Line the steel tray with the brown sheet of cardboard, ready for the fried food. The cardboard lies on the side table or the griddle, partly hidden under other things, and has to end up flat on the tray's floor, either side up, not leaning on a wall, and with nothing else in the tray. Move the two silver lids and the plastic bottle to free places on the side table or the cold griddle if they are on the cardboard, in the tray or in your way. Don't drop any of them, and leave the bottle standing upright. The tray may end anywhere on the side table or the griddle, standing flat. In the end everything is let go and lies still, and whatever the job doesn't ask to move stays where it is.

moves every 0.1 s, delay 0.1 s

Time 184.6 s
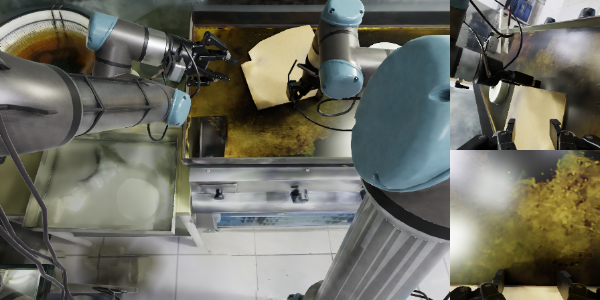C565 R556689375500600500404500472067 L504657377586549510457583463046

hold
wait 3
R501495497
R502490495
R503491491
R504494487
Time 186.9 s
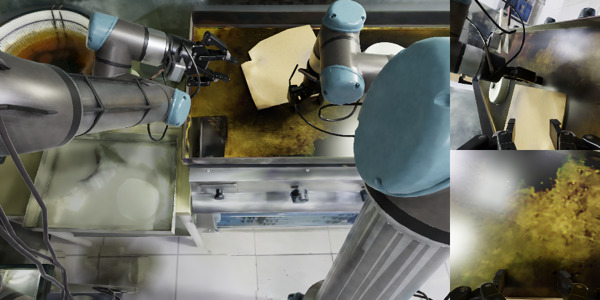C565 R557690372500600500404500472067 L504657377586549510457583463046

R500500500
hold
R500499498
hold
R500498498
R500497499
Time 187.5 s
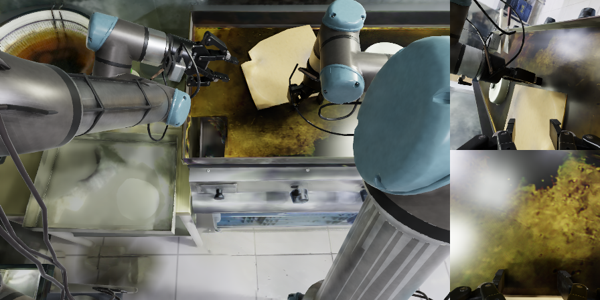C565 R557690372500600500404500472067 L504657377586549510457583463046

R500496499
R500495500
R499496501
R499496502
R499497503
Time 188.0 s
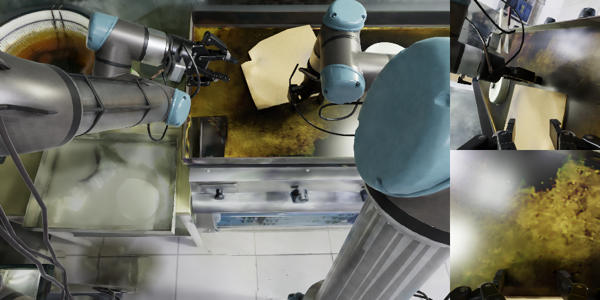C565 R557689372500600500404500472067 L504657377586549510457583463046

R499497504
R499498505
R498499505
R498500505
R498500504
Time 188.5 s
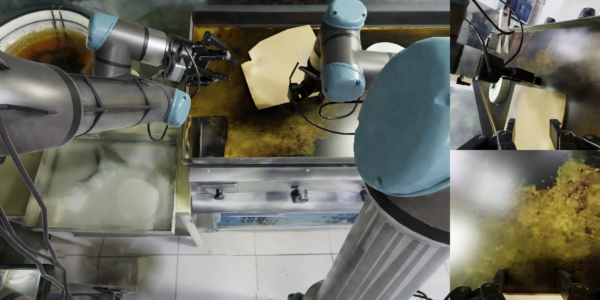C565 R557689372500600500404500472067 L504657377586549510457583463046

R498500503
R498500503
R498500502
R498499501
R499499501
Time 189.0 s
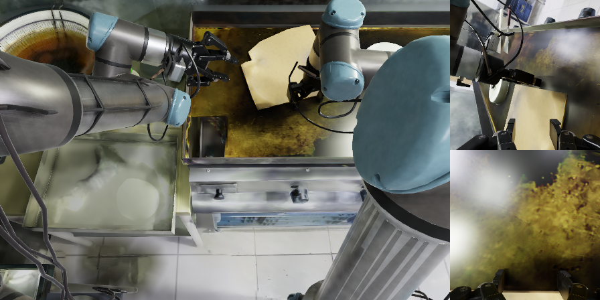C565 R557689373500600500404500472067 L504657377586549510457583463046

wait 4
R500501501
R500501502
R500502503
R499502503
R499501503
R499500503
R499500503
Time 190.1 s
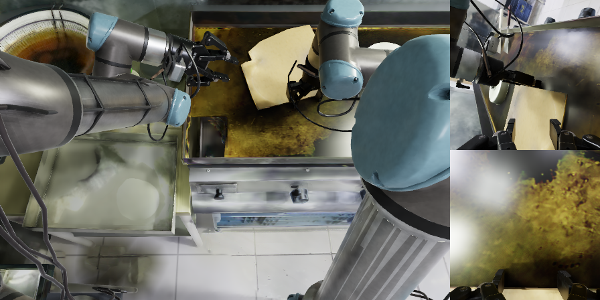C565 R556689374500600500404500472067 L504657377586549510457583463046

hold
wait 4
R500497502
R500494502
R500488502
R500482503
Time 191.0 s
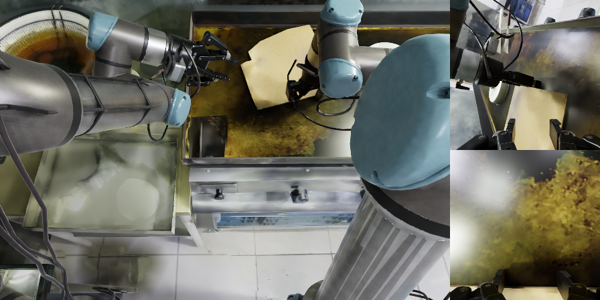C565 R556689375500600499404500473067 L504657377586549510457583463046

R499476503
R499472503
R499469503
R499468504
R499468504
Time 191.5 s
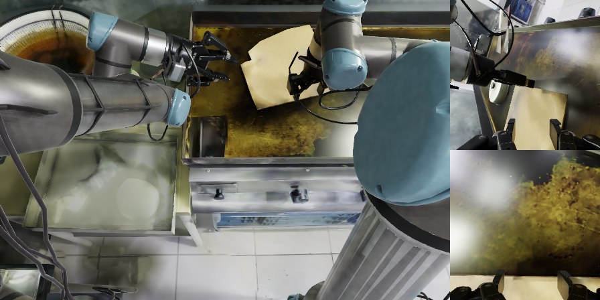C565 R556683375500600500404500472067 L504657377586549510457583463046

R499469504
R499473504
R499476504
R499483504
R499488503
